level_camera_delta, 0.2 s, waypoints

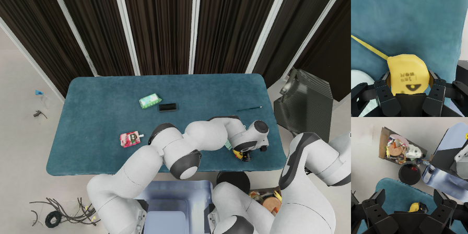R 527 910 241, -4 100 -1, -89 -4 -45, 85. L 372 1188 422, -1 100 -3, 7 -2 -100, 62. Camera 1209, -1 87 49, 100 1 0

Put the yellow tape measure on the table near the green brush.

R500500500 L508497498503501499460
